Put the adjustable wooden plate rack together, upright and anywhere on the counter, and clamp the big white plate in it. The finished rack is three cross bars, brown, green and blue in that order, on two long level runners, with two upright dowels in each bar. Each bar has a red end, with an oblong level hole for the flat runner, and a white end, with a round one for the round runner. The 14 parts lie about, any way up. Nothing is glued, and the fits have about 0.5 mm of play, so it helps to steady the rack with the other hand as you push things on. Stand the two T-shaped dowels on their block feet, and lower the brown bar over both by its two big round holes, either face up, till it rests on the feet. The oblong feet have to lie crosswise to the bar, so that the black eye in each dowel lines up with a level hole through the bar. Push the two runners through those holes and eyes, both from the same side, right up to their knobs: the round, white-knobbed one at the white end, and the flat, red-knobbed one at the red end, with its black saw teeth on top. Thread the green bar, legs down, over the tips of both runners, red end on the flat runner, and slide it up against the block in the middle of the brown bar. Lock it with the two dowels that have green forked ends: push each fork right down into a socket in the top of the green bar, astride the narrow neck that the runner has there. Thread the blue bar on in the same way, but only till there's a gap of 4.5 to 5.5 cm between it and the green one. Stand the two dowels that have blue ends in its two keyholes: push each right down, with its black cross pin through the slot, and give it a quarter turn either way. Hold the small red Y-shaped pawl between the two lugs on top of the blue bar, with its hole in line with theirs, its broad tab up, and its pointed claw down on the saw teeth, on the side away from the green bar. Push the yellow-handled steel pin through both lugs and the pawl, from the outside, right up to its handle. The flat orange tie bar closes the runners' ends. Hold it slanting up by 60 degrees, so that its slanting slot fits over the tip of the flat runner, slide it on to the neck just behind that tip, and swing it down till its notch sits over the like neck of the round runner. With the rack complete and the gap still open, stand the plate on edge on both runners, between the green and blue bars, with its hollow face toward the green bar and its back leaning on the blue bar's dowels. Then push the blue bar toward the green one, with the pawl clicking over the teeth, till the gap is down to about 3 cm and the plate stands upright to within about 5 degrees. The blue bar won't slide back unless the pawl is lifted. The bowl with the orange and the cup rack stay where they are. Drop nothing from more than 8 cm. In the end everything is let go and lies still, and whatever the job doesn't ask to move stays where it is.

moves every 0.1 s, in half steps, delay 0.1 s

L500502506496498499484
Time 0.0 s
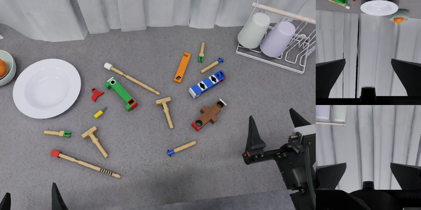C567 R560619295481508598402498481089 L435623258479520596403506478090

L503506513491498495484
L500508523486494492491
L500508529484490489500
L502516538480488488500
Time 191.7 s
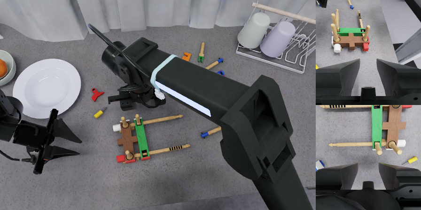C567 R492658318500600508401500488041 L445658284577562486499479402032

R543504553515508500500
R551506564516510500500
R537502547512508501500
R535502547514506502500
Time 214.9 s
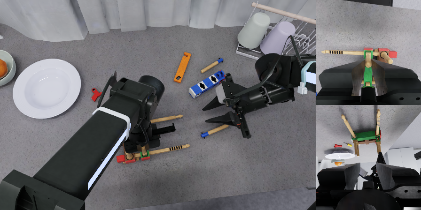C567 R528646304416552484511487401032 L488663285503598482402499478011

L494514500
L496516501
L496518499
L496520499
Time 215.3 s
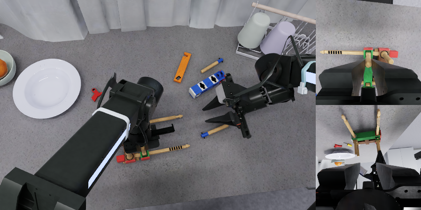C567 R528646304416552484511487401032 L488665286503598483402500479011

L496518499
L496518499
L496516499
L496514499
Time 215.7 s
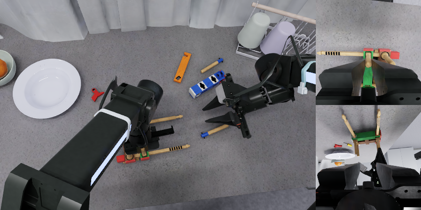C567 R528646304416552484511487401032 L488668285503598483402500479011

L496508499
L498506499
L496506499
L496506499
L496506499
L496506499
L498504499
L498504499
L498504499
R504506509502498494524 L498504499500500500517
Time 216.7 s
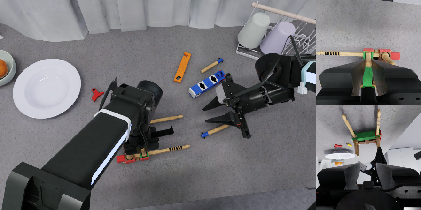C567 R528646304416552484511487401032 L488668285504598482402500479011

R507512521505494491524 L498504499500500500517
R511526534509490484513 L498504499500500500514
R516534540508486477500 L501494502
R518540547512482472500 L503474505
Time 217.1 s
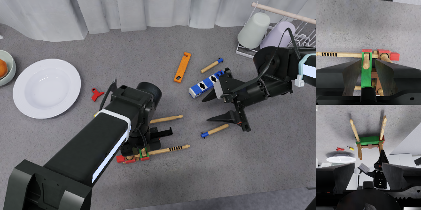C567 R530649311422560483516492402055 L487670285503598482402499479027

R519542551513482468500 L500454508
R520546553513480468500 L500442508
R522544554513482468500 L498440506
R523546552511482468500 L498464501
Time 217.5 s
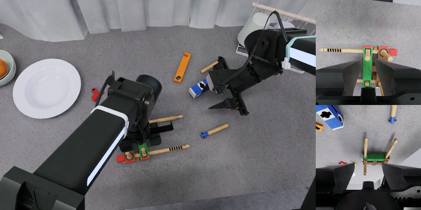C567 R533656322438576481526498404055 L487661287503598483402499479027

R523546552511482468500 L499482498
R523546552513480468500 L499494498
R525546553513480468500 L500494500
R523544552513482468500 L500496500
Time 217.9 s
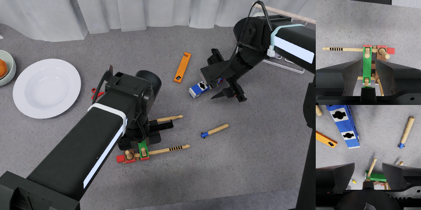C567 R536663333457589483538501407055 L487660287503598482402499479027

R521540545510484472500 L500496500
R516532533506488479500 L502496501
R514528525505490483500 L502496501
R513524520504492485500
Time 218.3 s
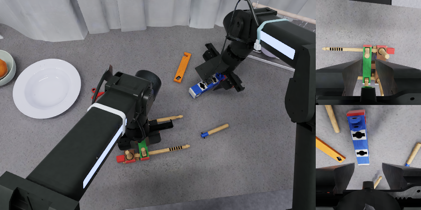C567 R539669341472595486546501411055 L487659287503598482402499479027

R509522519504492487500
R508520515503494488500
R506518510500496492500
R506516510500496494500
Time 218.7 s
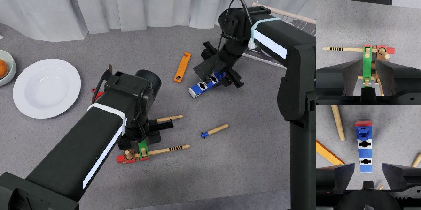C567 R540671345479597489549500413055 L487659287503598482402500479027

R506518508500496494500
R506518508500496492500
R504518507500496492500
R503514505500496494500
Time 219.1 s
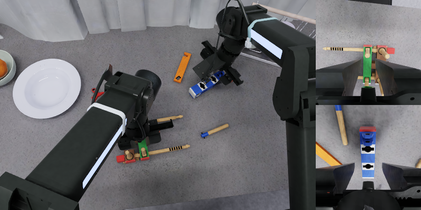C567 R541672347484598490552500414055 L487659287503598482402500479027

R502512499
R503510497
R501510496
R501510496
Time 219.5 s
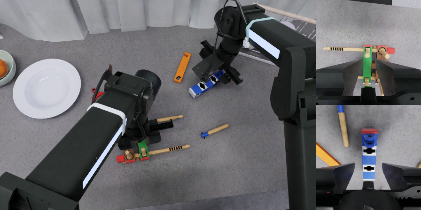C567 R541673347485598490553499415055 L487659287503598482402500479027

R501510496
R501508496
R501504498
hold
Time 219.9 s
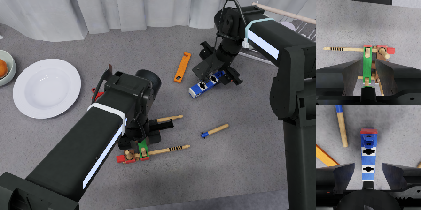C567 R541674347485598489553498415055 L487659287503598482402500479027

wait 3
R498510499
R498520499
R496528499
R496528501
R495520503
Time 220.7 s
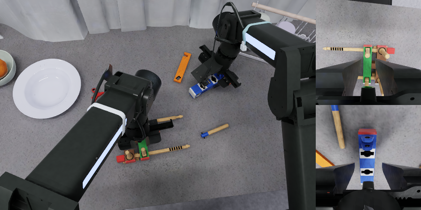C567 R541678346485598488553498415055 L487659287503598482402500479027

R495518503
R495516503502502501500
R495516503
R498514501
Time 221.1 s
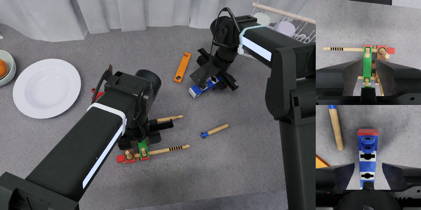C567 R540681346485598488553498415055 L487659287503598482402500479027

R498512501
R498514501
R497510503
R497504503
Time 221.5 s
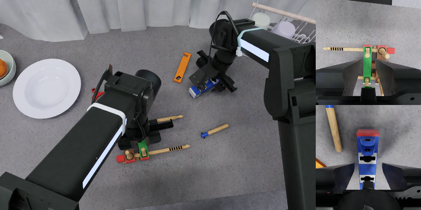C567 R540684346485598488553498415055 L487659287503598482402500479027

hold
R499498504
R499498504501502502460
R499498504501502502460
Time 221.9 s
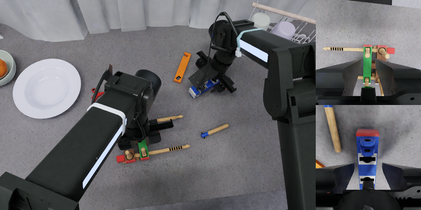C567 R540684346485598489553498415042 L487659287503598482402500479027

R499498502501502502460
R500498500499502502469
R499498502500500500469
R500498500500500500469
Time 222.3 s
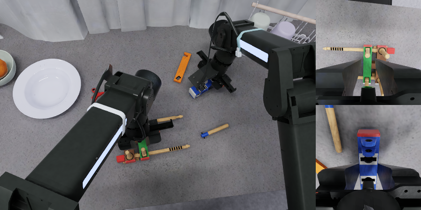C567 R539684346485598489552499415032 L487659287503598482402500479027

hold
hold
hold
hold
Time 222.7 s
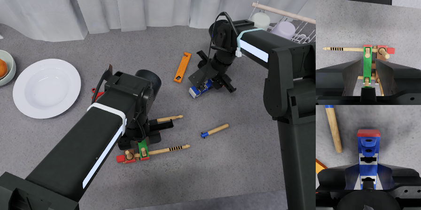C567 R539684346485598489552499415032 L487659287503598482402500479027

R500486500 L496488501503504497540
R500472500 L491474502508510494540
R499454498500506500490 L484462504515520490540
R497440497502512501490 L482460505520526489530
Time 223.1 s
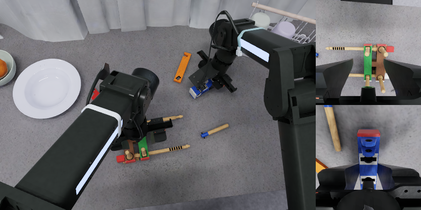C567 R540681346485598488551498414032 L486654287506599487401504484072

R493442488502522501490 L479466507525530486517
R491450479500528500490 L479472509527532485506
R489460474499534502490 L480478511528534483500
R486468475501540502490 L482482514528534483500
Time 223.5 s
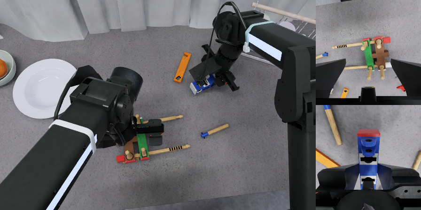C567 R539671342484598490537497407032 L481648287514599500401514504088

R486474477504542501490 L482486514528534483500
R484478481504544501490 L482490514530534483500
R484480481504544501490 L484494512530536483500
R486482482504544501490 L484496512530536481500
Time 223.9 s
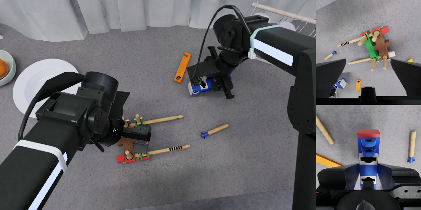C567 R538667336482598495511497401032 L478645288525596512406521526088

R486486482504544501490 L484500512530536481500
R486488482504544499490 L484504514530536481500
R488490482504544499490 L486508515530536481500
R488492482506544500490 L486512513530536481500
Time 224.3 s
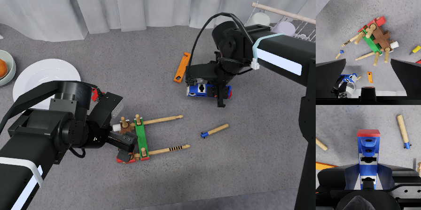C567 R536666330481598499484496401032 L474646289539590520416526548088

R490494485506544500490 L487516511532536482500
R490496485506544500490 L487518511532536482500
R489498487506544500490 L486524513532536482500
R489500487506544500490 L487528511532538482500
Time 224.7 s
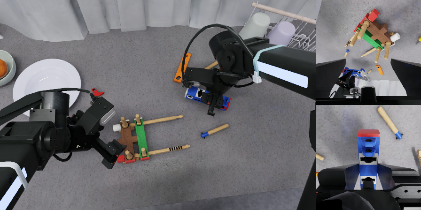C567 R535666324482598504458496409032 L470650290553581525430524568088

R489504487506544500490 L485534508532538482500
R490506485507544498490 L486536506530536481500
R489508487507544498490 L486542506530536481500
R489508487506544500490 L486546506531536479500
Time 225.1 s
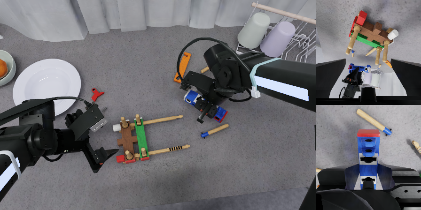C567 R534668318485599508436496423032 L466657290566571525449519584088

R489512489508544500490 L483552508533536480500
R489514489508546500490 L484554506533536480500
R489516489509546498490 L489560503530534481500
R490516491509544498490 L494562500526528482500
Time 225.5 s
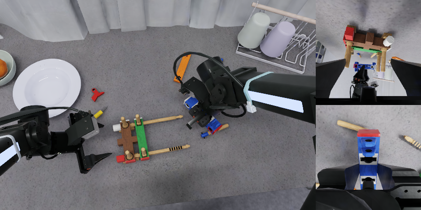C567 R532672312488599511418496443032 L462669292578559521469507595088

R494508500508528500490 L499540498518518488500
R494510500508528500490 L504532499513512491500
R494516498509530498490 L510530503509510490500
R493516496507528498490 L511532499505506491500
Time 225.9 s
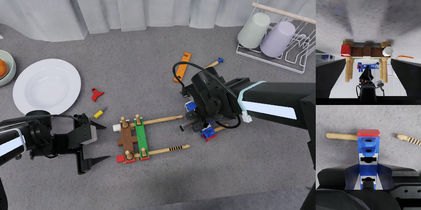C567 R531675309490599513409497460032 L462677292582553519478499598088

R496516499507526498490 L513520497502504492500
R498516501507522498490 L515512500504502493500
R498516501507520498490 L515510500502500494500
R497512503509516498490 L513508499
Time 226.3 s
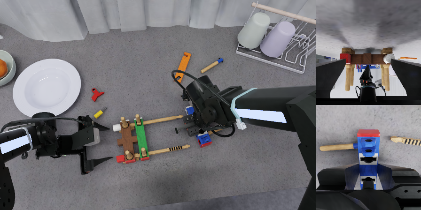C567 R530679306493599514404497473032 L463680292583552518481497598088

R500506508509512498490 L509504496
R500506508507510498490 L508504494
R500508508507510498490 L508504494497500495500
R498512506507510498490 L510504494497500495500
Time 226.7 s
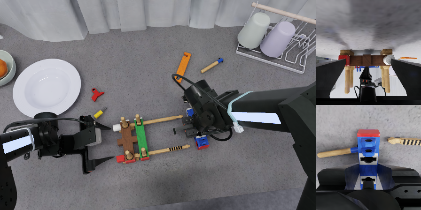C567 R530681305493599515402497479032 L464681292583552518481497598088

R500510506507510498490 L509502496
R502504509507506498490 L507500496
R501500511509504496490 L505500495497498495500
R501498513509502496490 L505500495
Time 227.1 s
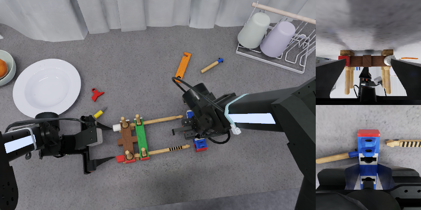C567 R530682304494599515401497483032 L464681292583552518481497598088

R501498513507500498490 L505500495
R503498513507500498490 L505500495
R503496513507500498490 L505500497
R503498511505500497490 L503500497
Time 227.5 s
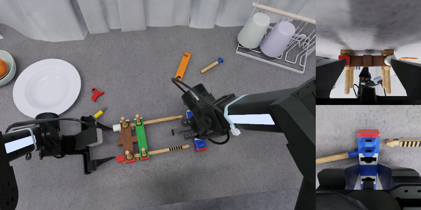C567 R530682304495598517401497483032 L465681292584551518480498598088

R502498507
R501498504
hold
hold
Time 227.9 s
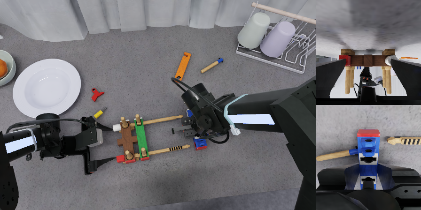C567 R530682305495598518401498483032 L465681292584551518480498598088

R496500499
R492502500
R488504499
R485506496
R488504497
R490504497
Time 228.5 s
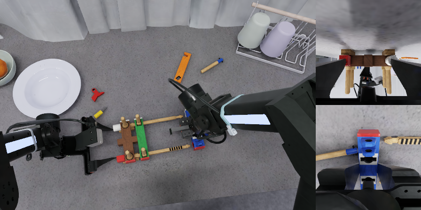C567 R528683305495598518402498483032 L465681292584551518480499598088

R490504497
R493502496
R496500499
hold
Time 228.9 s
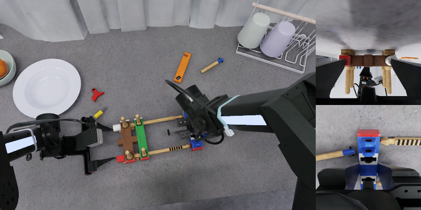C567 R527683305495598518402499483032 L465681292584551518480499598088

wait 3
R494502498
R490502497
R487502494
R487502494
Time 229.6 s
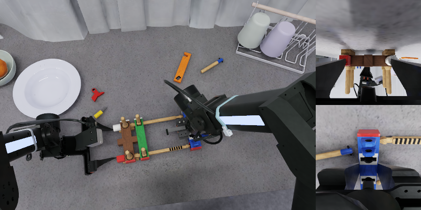C567 R525683305495598518401498483032 L465681292584551518480499598088

R493500496
R499500496
hold
hold
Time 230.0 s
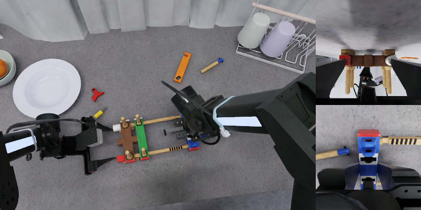C567 R524683304495598518401498483032 L465681292584551518480499598088

R497500497
R495500496
R488500497
R487500496
R483500495
R482500497
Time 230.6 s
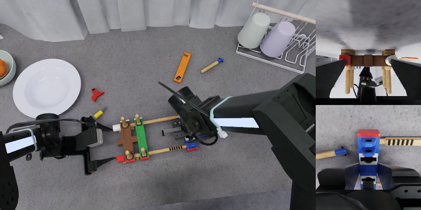C567 R522683304496598518401499483032 L465681292584551518480499598088

R484500498
R485502496
R485502496
R485500496
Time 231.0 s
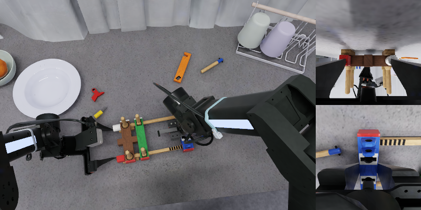C567 R519683304495598518401498483032 L465681292584551518480499598088

R487500496
R485500496
R485502496
R485502496499500502490
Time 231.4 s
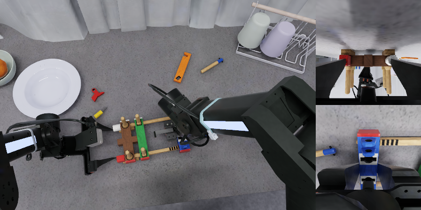C567 R517683303495598518401498483032 L465681292584551518480499598088

R485500496
R482500497
R483500495
R485502496
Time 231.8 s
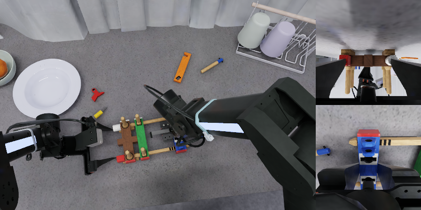C567 R514683303495598518401498483032 L465681292584551518480499598088

R485502496
R485500496
R485500496
R485500496
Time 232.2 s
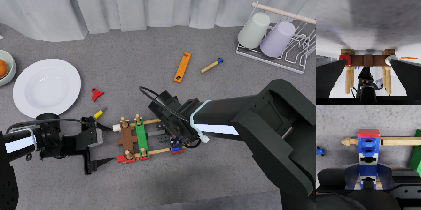C567 R511683302495598518401498483032 L465681292584551518480499598088

R485502496
R485500496
R485500496
R486500498
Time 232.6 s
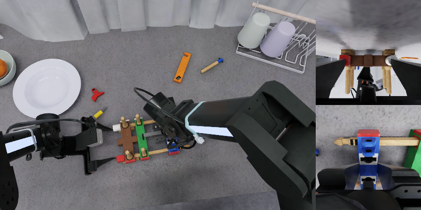C567 R508683301495598518401498483032 L465681292584551518480499598088

R488502499
R490500497
R494500498
hold
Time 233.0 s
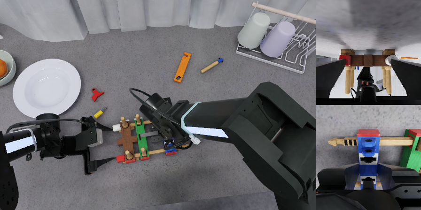C567 R507684301495598518401498483032 L465681292584551518480499598088

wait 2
R498500499500500500517
R498500499500500500517
R500500500500500500515
hold
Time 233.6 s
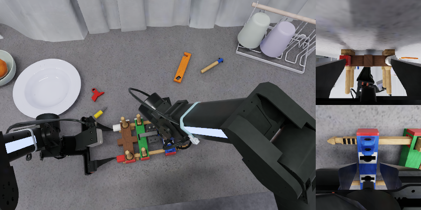C567 R506683301494598518401498483047 L465681292584551518480499598088

hold
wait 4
R501486496
R502472494
R501454498
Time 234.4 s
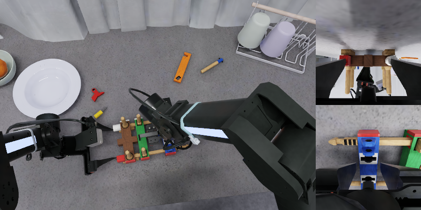C567 R507682300495598518401498483048 L465681292584551518480499598088

R499444502502504501500
R501450519502512499488
R502456536505518497488
R509474558505526495493
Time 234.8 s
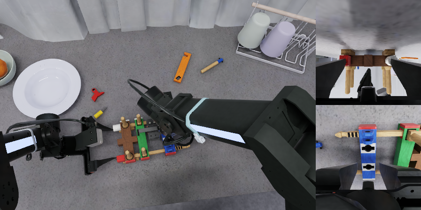C567 R506673304496598520401498489037 L465681292584551518480499598088

R514486570506532493500
R512498553505526495500
R517502552505526495500
R516502563505530495500
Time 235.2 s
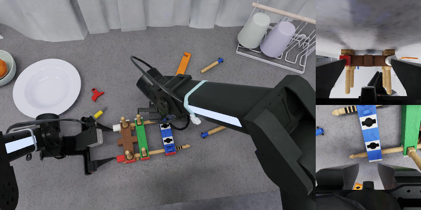C567 R508671314502597523400501506037 L465681292584551518480499598088

R516502561505528495500
R523502558506528493500
R525504561506530493500
R524504554507526496500
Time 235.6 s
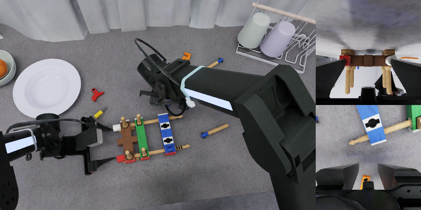C567 R511672327509596526403503524037 L465681292584551518480499598088

R531504554507528496500
R531506560508530494500
R529506554506526493500
R538506550506528493500
